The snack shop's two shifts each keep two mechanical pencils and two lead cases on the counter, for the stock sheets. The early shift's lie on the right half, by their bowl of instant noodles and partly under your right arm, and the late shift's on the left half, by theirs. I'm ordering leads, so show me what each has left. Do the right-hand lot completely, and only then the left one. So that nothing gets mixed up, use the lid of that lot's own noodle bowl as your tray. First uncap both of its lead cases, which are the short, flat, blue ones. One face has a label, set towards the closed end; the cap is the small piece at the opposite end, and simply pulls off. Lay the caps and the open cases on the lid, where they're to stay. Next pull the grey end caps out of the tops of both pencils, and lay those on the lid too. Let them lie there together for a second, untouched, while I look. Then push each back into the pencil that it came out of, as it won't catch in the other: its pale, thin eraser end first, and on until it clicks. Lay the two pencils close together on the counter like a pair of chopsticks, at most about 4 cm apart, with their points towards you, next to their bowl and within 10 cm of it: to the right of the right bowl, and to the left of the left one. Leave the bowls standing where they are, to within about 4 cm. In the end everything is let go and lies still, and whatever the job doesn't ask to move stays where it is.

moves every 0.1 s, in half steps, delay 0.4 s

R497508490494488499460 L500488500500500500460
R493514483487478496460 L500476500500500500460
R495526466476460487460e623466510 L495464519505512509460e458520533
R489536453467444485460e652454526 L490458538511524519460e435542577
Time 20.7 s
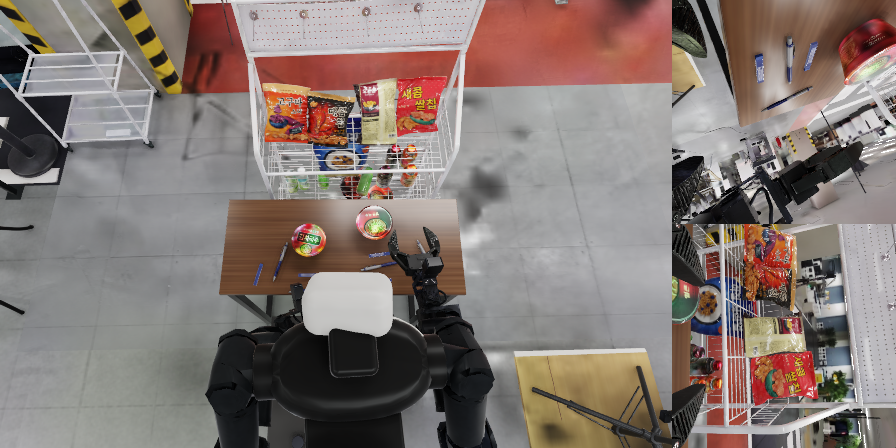C569 R556790365487515598599509512092e578765217 L521814305590524537537413468092e445765210

R492538447468436477468 L478464580527546534463
R490538447470438474478 L472476607535560545474
R492540449471438470488 L466478633544564552484
R491538451475436469495 L467480628546566550494e393452783
R493540453478436465500 L467484626548564549500e401400756
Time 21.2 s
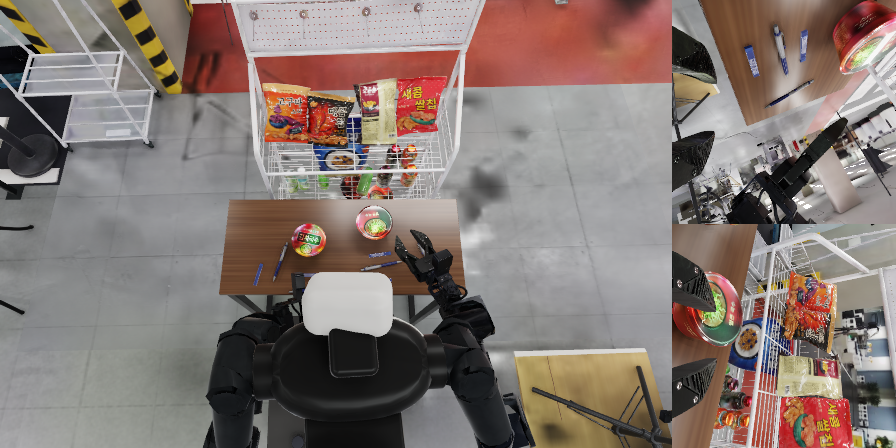C569 R552800353449542575584507553035e603757225 L518807314591538518541423451033e432768234

R490544449480438463500 L462488623550562549500
R488542447486438462500 L466488621553558544500
R488544447488436461500 L463492619555554542500
R488544447492438461500 L469498590543540532500
R489542451498440460500 L477498564532528521500
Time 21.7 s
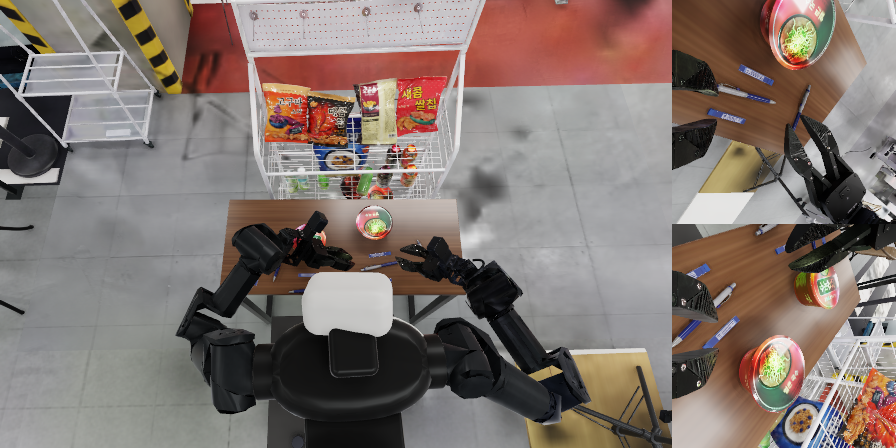C569 R549810341436570533548503588027e624745245 L511803342573568495527464411023e414761283

R484530460500454472500 L486502528514512510500
R483518470501468482500 L493500509
R492508485501484492500
R493500493
hold
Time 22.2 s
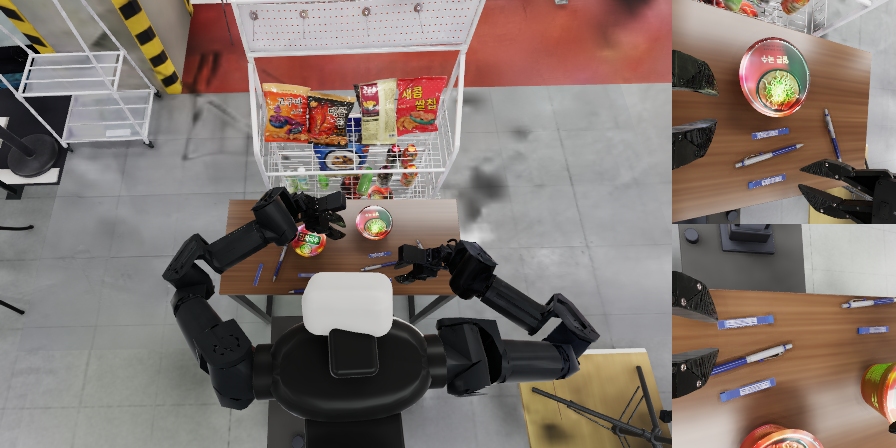C569 R547821328456590499499500600027e630738268 L505801362555584501502500400023e411742306

hold
hold
R494512501
R490524500
R491518497
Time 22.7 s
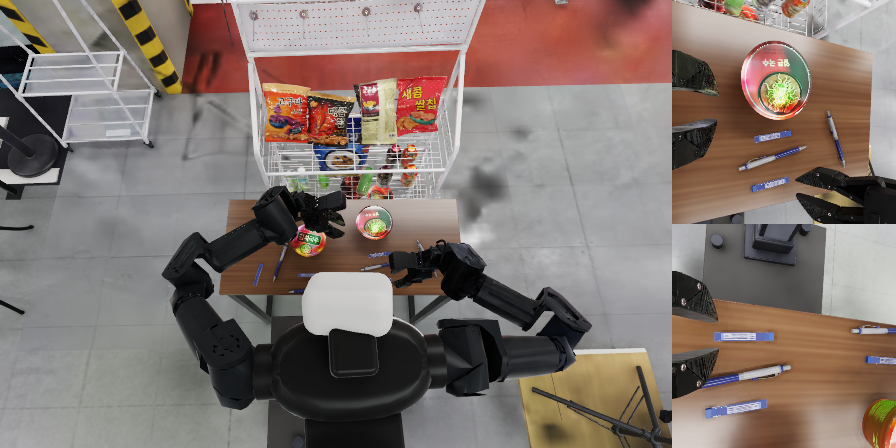C569 R546822326459591497492500600027e629740271 L505801362555584501502500400023e411741306

R494516499
R494518503
R492518499
R494516501
R494514501
R494512501500498500500
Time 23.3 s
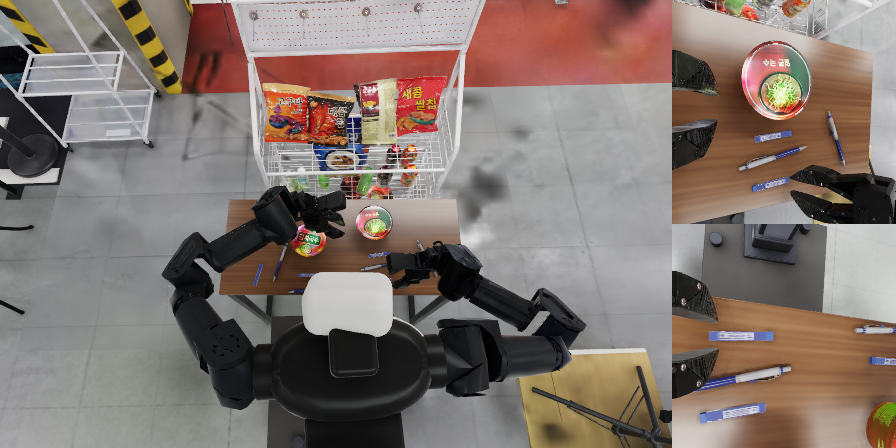C569 R545826326459591496492500600027e627743271 L505801362554584501502500400023e411741306

R494512501
R496512501
R498508500500500500473
R498502502500500500473
R502498500502500500481
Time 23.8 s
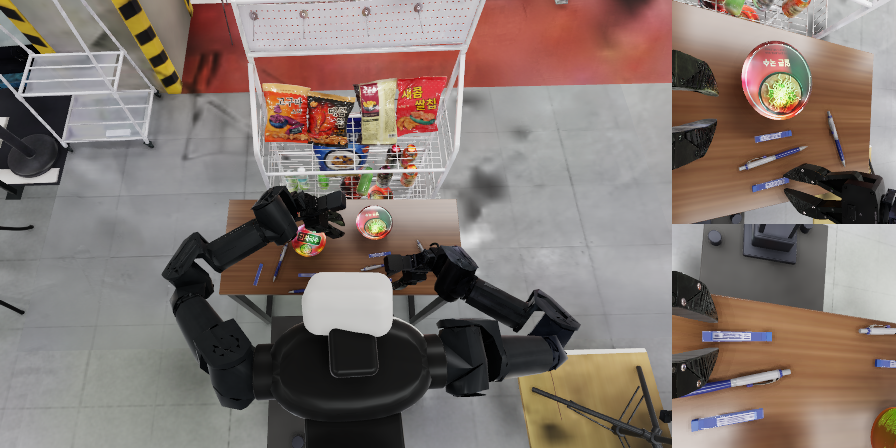C569 R544830326460591496491500600027e626745271 L505801362554584501502500400023e411741306

R502500502502500500491
R502500500500500500491
R500500500500500500491
hold
hold
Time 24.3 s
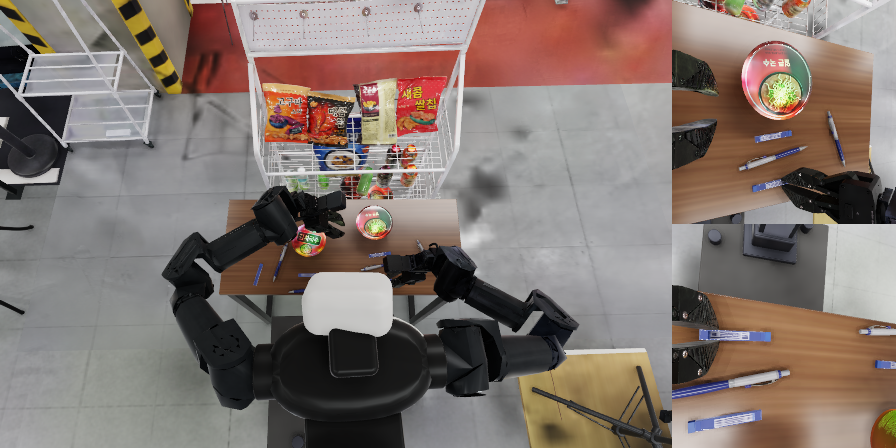C569 R543830326459591496491500600010e625745272 L505801362554584501502500400023e413741308

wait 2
R500488500 L517508516
R500478500 L531514534
R499454520 L560522560500502502500
R498436539500502500491 L575530582
R497420571 L565524569
R491416586502504502491 L542520550
R492434606504506501491 L518510528
R493454616504506501491 L509502509
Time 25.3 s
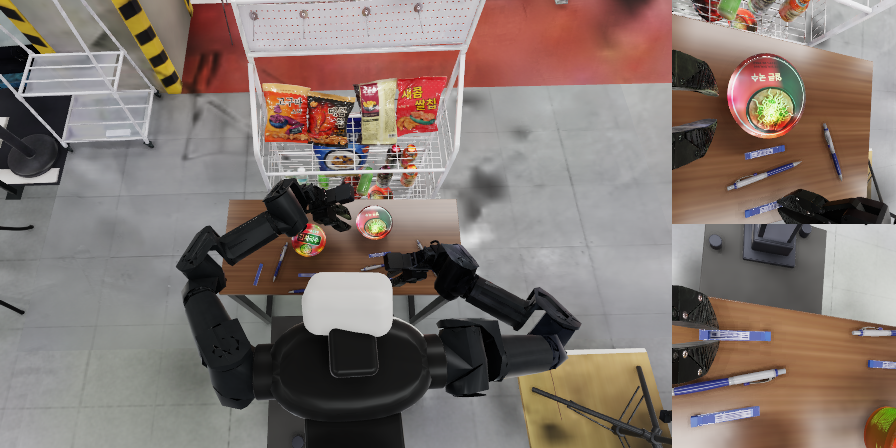C569 R544822329460592495491501600010e625745275 L515806373554584501501500400023e421741312

R494480620
R493494625502504500491
R495502624500506500491 L504498499
R494500622500506500491 L504498499
R496500596
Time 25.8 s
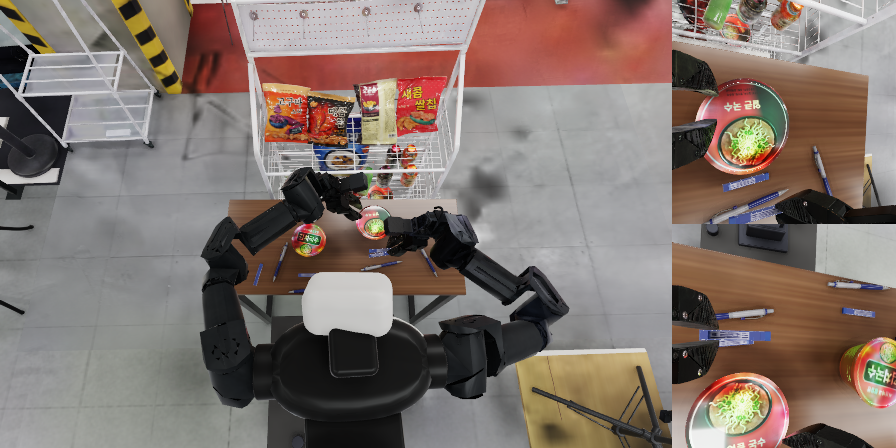C569 R542809353459591497494500600010e618746288 L520808380553585501502499400023e432740317

R498498567
R501500532
R500498512
hold
hold
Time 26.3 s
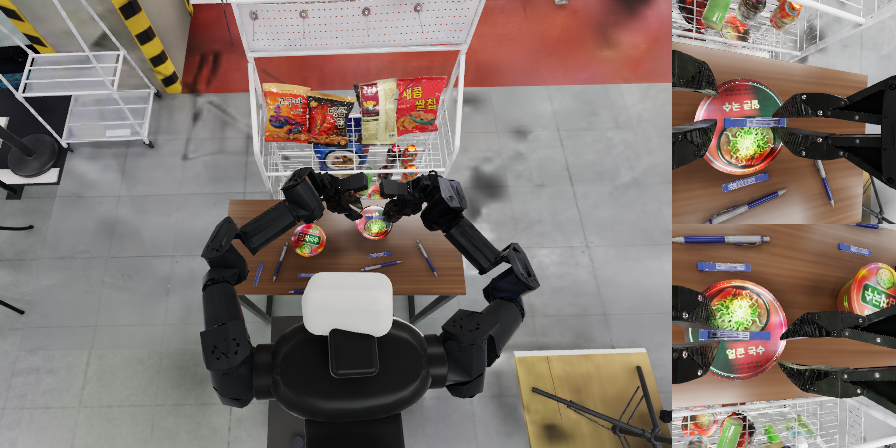C569 R540809378459591499497500600010e606748303 L521808380553585501502500400023e432740317

hold
hold
hold
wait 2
L508504499500500502500
L516508498
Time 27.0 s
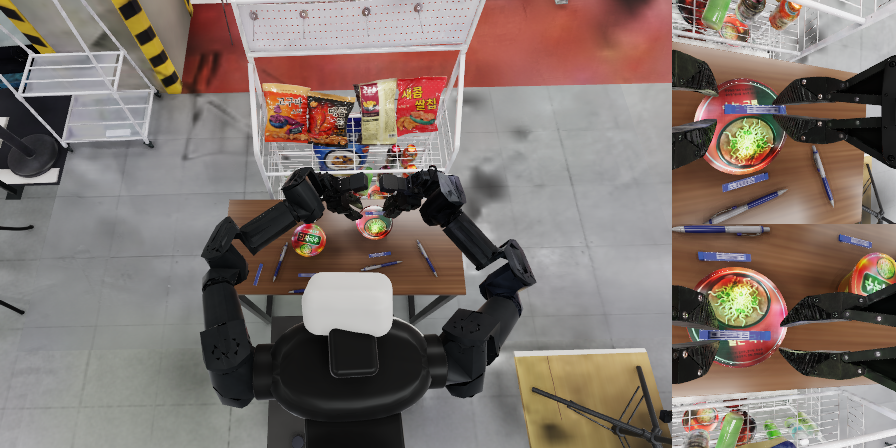C569 R540809379459591499498500600010e605747305 L521808380553585501502500400023e433740317

L518510497
L512510500
L504508501500498502477
L502504500500498502477
L498504500500498502484
L498502500500500500491
L498502500500500500491
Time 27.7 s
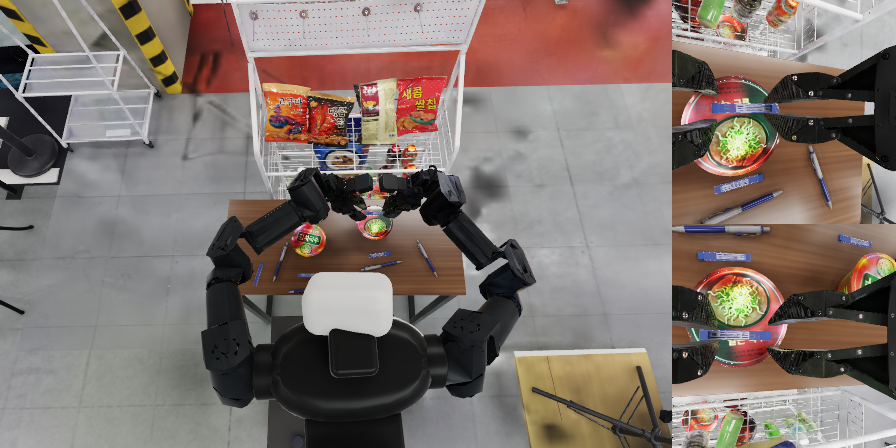C569 R540809379459591499498500600010e605747305 L524809379553585501501500400013e435740318

L498502500500500500491
L494502499
L492502499
L486502500
L484502498
